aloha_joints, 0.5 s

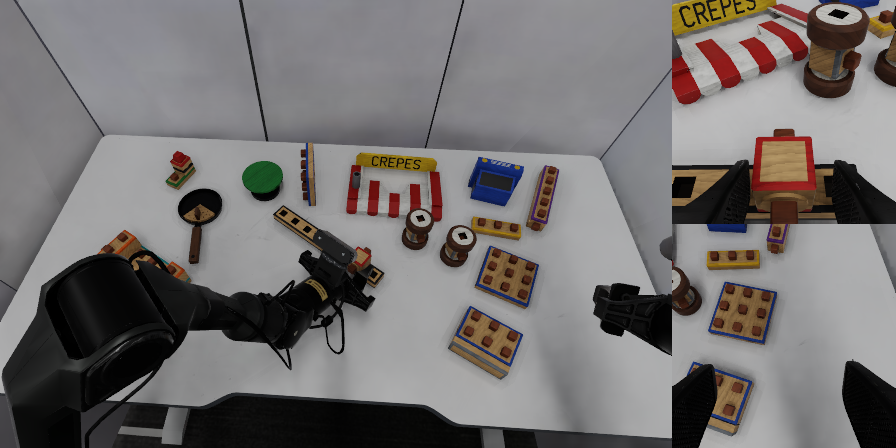R joints -8 47 -45 -2 52 3, 233 -343 258, 64 -11 -76, -17 -99 0, 67. L joints -46 119 -51 -18 -37 11, 370 -20 56, 72 -49 -49, -56 -83 0, 43. Camera 20 -8 695, 56 4 -83, 7 -100 0
[-0.809, 2.080, -0.885, -0.318, -0.643, 0.193, 0.44, -0.135, 0.828, -0.789, -0.043, 0.899, 0.044, 0.68]

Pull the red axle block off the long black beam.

[-0.793, 2.122, -0.936, -0.303, -0.618, 0.194, 0.39, -0.135, 0.828, -0.789, -0.043, 0.899, 0.044, 0.68]
